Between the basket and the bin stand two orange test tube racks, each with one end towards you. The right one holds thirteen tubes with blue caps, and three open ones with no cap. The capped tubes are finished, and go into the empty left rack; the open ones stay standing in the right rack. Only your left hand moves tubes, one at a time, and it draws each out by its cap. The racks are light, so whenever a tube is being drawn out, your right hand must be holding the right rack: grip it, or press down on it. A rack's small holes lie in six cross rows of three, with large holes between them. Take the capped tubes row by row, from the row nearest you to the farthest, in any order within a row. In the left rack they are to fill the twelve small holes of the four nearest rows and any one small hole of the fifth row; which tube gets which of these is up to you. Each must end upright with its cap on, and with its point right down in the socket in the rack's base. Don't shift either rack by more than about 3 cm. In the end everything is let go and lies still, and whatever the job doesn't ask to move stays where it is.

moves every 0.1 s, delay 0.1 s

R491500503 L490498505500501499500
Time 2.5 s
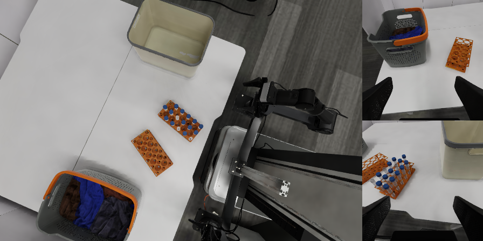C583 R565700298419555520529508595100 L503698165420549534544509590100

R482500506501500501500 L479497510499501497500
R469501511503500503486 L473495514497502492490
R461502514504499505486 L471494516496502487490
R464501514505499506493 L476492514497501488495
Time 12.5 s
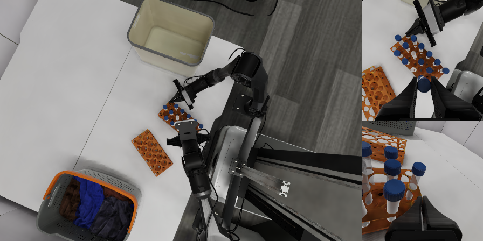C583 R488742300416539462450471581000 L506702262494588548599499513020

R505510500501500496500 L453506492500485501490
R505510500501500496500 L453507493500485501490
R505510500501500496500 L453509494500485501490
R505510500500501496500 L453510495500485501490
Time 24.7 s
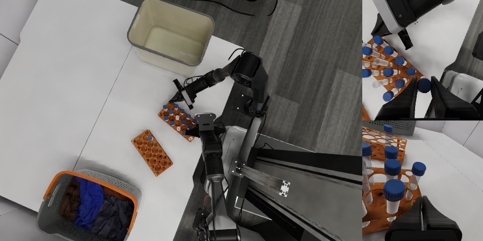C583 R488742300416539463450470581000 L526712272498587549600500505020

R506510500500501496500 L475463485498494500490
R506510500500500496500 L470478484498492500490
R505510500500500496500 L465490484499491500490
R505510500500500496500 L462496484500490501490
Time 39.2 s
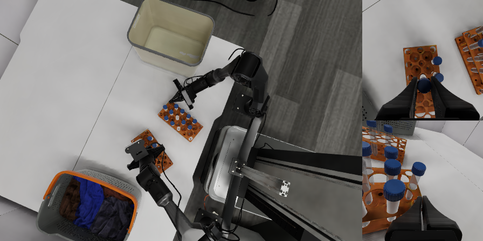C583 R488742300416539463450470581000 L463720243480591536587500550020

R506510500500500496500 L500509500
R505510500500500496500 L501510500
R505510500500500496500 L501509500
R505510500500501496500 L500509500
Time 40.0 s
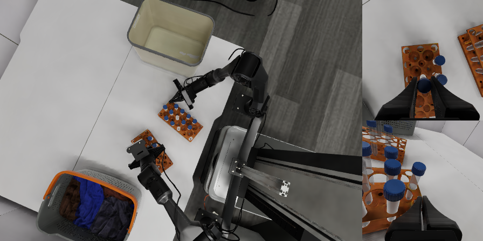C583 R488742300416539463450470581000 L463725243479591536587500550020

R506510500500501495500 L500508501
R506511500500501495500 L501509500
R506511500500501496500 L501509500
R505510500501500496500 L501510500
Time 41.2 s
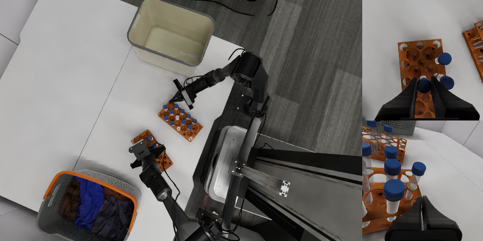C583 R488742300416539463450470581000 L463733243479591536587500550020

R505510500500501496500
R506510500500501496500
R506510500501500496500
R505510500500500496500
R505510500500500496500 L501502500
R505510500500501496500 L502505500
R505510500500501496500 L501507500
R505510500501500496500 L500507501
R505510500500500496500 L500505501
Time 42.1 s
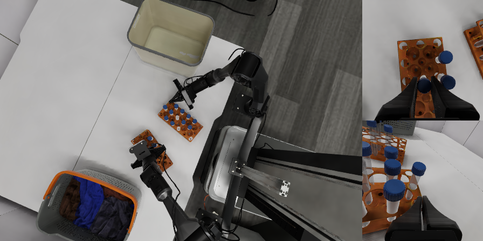C583 R488742300416539463450470581000 L463735243479591536586500550020

R505510500500500496500 L500502501
R506511500500501495500 L501501500499500500514
R506511500500501496500 L501500500499500500511
R506511500500500496500 L501500501500500500506
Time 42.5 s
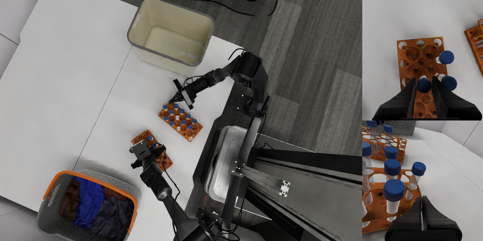C583 R488742300416539463450470581000 L463735243479591536586500550031

R505510500501500496500 L501500501
R505510500500500496500
R505510500500501496500
R505510500500501496500 L500489500
R505510500500500496500 L500477500
R505510500500500496500 L510463505500503500500
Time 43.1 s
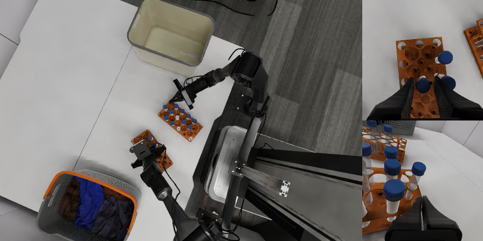C583 R488742300416539463450470581000 L463734243480591536587500550031

R506510500500500496500 L520452510500505501500
R506511500500501496500 L531462515501508501500
R506511500500501496500 L537477518501510501500
R505510500500500496500 L539489518501511500500
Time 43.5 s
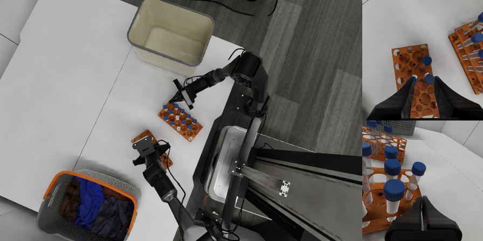C583 R488742300416539463450470581000 L471722248481590538591501542031

R505510500500500496500 L527494512501507500500
R505510500500500496500 L528496511501507500500
R506510500500501496500 L532497513501509500500
R506510500500501496500 L538497518502511500500
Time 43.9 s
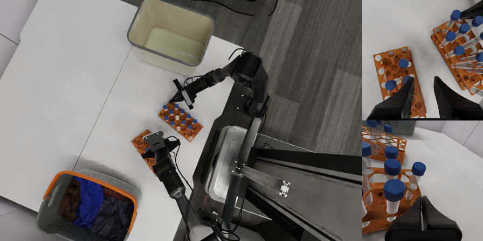C583 R488742300416539463450470581000 L481722253486591540594500533031

R505510500500500496500 L527496514503508501500
R505510500501500496500 L527497515503507501500
R505510500500500496500 L530498517503508501500
R506510500500501496500 L537499520503510500500
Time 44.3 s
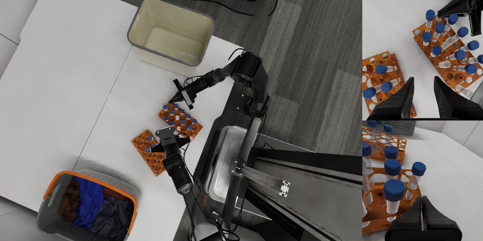C583 R488742300416539463450470581000 L490722258489590542597501525031

R505510500500501496500 L527499514503508500500
R505510500501500496500 L526502514502507500500
R505510500501500496500 L526505514502507500500
R505510500500500496500 L527506515502507500500
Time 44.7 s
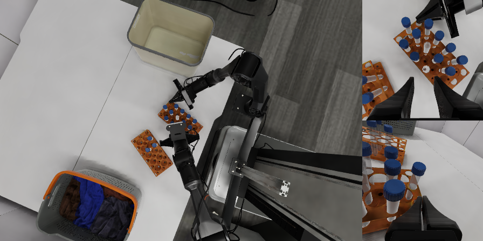C583 R488742300416539463450470581000 L501723263493589546599501514031

R506510500500501495500 L524505514502506500500
R506510500500501495500 L519504511501505499500
R505511500500501496500 L514504508501504499500
R505510500501500496500 L511504508501503499500
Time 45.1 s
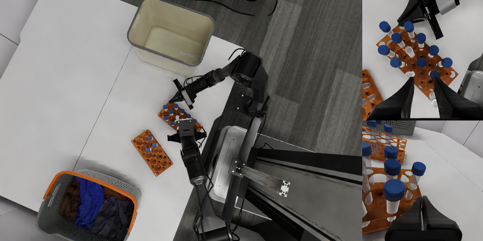C583 R488742301416539463450470581000 L508725266496589546600501508031

R505510500501500496500 L509503508502502500500
R505510500500500496500 L508503507502502500500
R505510500500500496500 L507502506
R506511500500501496500 L506503505501502500500
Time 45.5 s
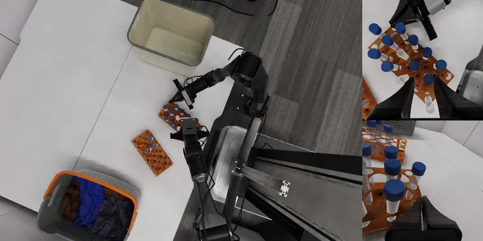C583 R488742301416539463450470581000 L511726268497588547600501505031

R506511500500501496500 L507505505
R505510500500500496500 L505504503
R505510500500500496500 L503501502
R505510500500500496500
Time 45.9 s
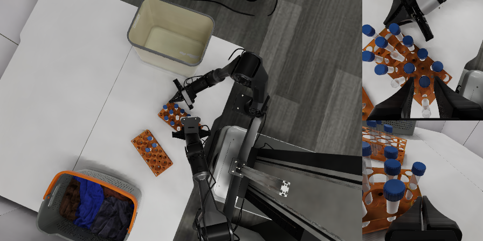C583 R488742301416539463450470581000 L513728269497588547600501504031

R506510500500500496500
R506511500500501496500
R506511500500501496500
R505510500500500496500
R505510500500500496500
R505510500500500496500
R506511500500501496500
R506510500500501496500 L501509501
R505510500500500496500 L501518501
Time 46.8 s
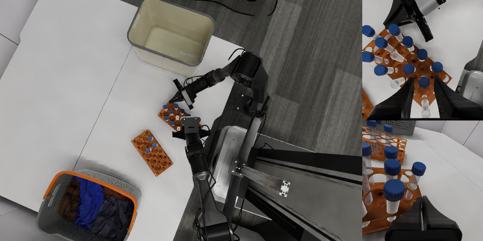C583 R488742301416539463450470581000 L513728269497588547600501504031

R505510500500500496500 L501522501
R505510500500500496500 L501522500
R506510500500501496500 L501513500
R506511500500501496500 L500506501
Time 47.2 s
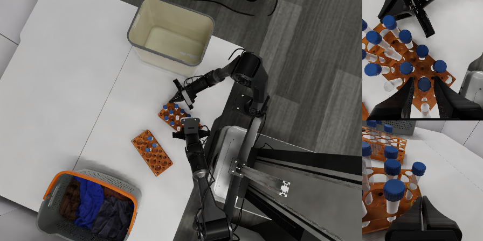C583 R488742301416539463450470581000 L513734269498588547600500504031

R505510500500500496500 L500502501
R505510500500500496500
R505510500500500496500
R506511500500501496500
R506511500500501496500 L500501500500501500482
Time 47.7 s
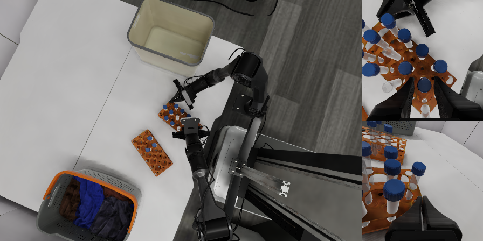C583 R488742301416539463450470581000 L513735269498588548600501504031

R505510500500500496500 L500501500500501500482
R505510500500500496500 L500500500500500500492
R505510500500500496500 L499500500500500500493
R506510500500501496500 L499500500500500500493
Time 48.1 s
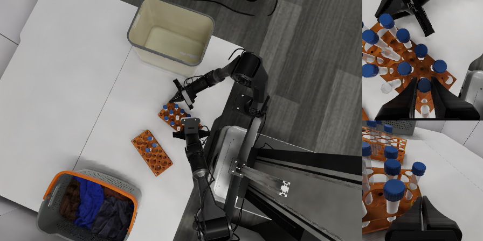C583 R488742301416539463450470581000 L513735270498588548600501503020

R506511500500501496500 L499500500500500500493
R505510500500500496500 L499489500
R505510500500500496500 L499477500
R505510500500500496500 L499456500
R506511500500501496500 L499438499
R506511500500501496500 L499427499
R505510500500500496500 L498425498
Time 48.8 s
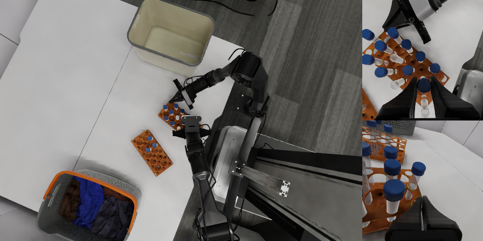C583 R488742301416539463450470581000 L513720271499588548600500502020

R505510500500500496500 L486436489500496500490
R505510500500500496500 L474447480499493500490
R506510500500500496500 L464465475499490500490
R506510500500501496500 L459478473499488500490
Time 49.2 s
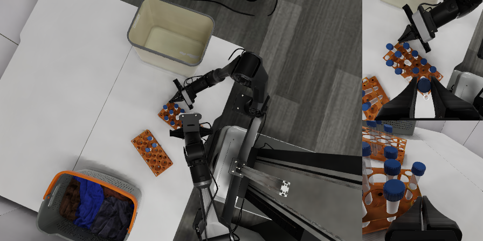C583 R488742301416539463450470581000 L508702268497587548600500507020

R506511500500501496500 L459486474499488501490
R505510500501500496500 L472491481499491501490
R505510500500500496500 L472494480499491500490
R505510500500500496500 L468495477499490500490
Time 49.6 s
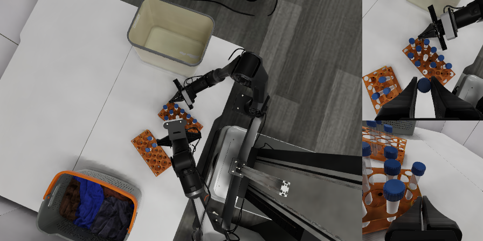C583 R488742301416539463450470581000 L497699263491587548598500518020

R505510500500501496500 L463495474499489500490
R506510500500500496500 L473495480499492500490
R505510500500500496500 L474495480499492500490
R505510500500500496500 L471496478499491500490
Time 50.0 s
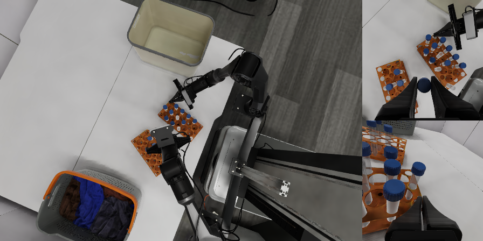C583 R488742301416539463450470581000 L487698257487588546596500527020

R506511500500501496500 L465497474499489500490
R506511500500501496500 L474497479499492500490
R505510500500500496500 L474498480499492500490
R505510500500500496500 L471498478500491500490
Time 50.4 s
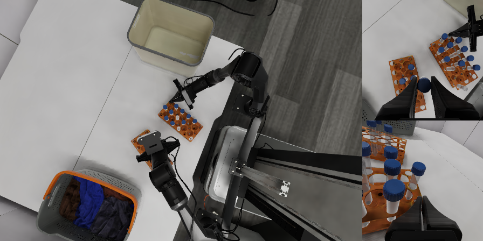C583 R488742301416539463450470581000 L477699252482588544593500537020

R505510500500500496500 L465499475500489500490
R506511500500501496500 L474499480500491500490
R506511500500501496500 L474501482500492500490
R505510500500500496500 L471504481500491500490
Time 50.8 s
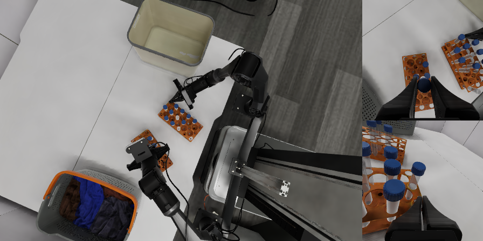C583 R488742301416539463450470581000 L467699245478588542589500546020

R505510500500500496500 L465506479500490500490
R505510500500500496500 L473505484500492500490
R506511500500500496500 L483517490500495500490
R506510500500501496500 L489525494501497500490
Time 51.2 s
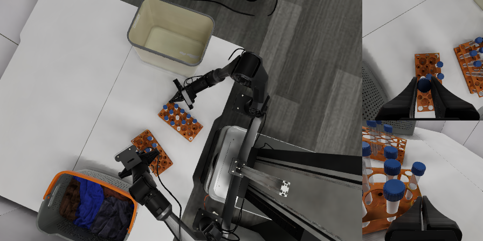C583 R488742301416539463450470581000 L458701239474588539584500555020

R506511500500501496500 L492530496
R505510500500500496500 L492525497501498500490
R505510500500500496500 L494519498
R505510500500500496500 L496515499
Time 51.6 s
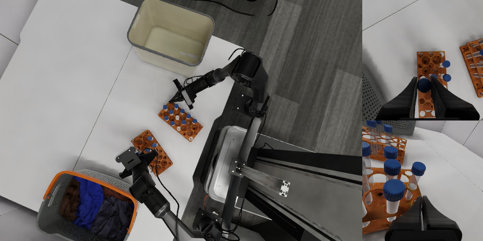C583 R488742301416539463450470581000 L456710238474588539583500556020

R505510500500500496500 L498513499
R506511500500501496500 L498511499
R506511500500501496500 L498510499
R506510500500500496500 L498509499
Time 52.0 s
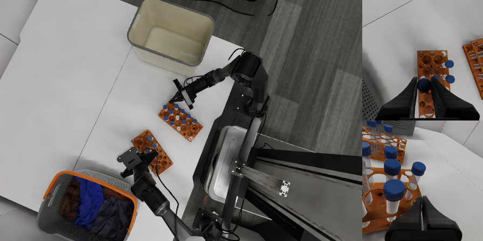C583 R488742301416539463450470581000 L456715238473588539582500557020

R505510500500500496500 L499509499
R505510500500500496500 L499508499
R505510500500500496500 L499506499
R505510500500501496500 L499504499
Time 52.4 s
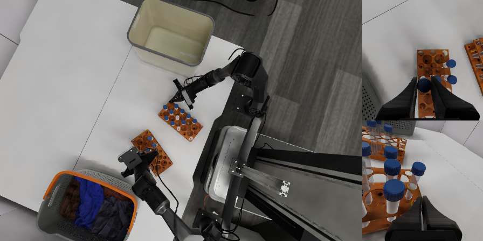C583 R488742301416539463450470581000 L456718238473588539582500557020

R506511500500501496500 L499502499
R506511500500500496500
R505510500500500496500
R505510500500500496500
